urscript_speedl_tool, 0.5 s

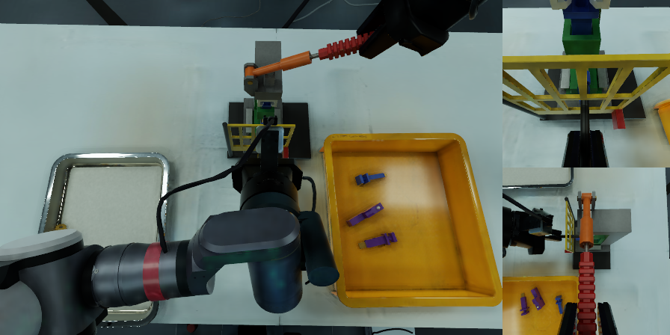R 156 292 262, -41 91 0, 1 1 100, 19. L 32 510 168, 1 68 74, 100 0 -1, 9. Camera 612, 1 96 29, 100 -1 0

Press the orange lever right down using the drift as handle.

speedl(in_tool([-0.002, 0.000, 0.001, 0.00, 0.00, 0.01]), a=5) # right
rq_move(255) # right
speedl(in_tool([0.006, -0.002, 0.009, 0.00, 0.00, 0.00]), a=5) # left
rq_move(255) # left
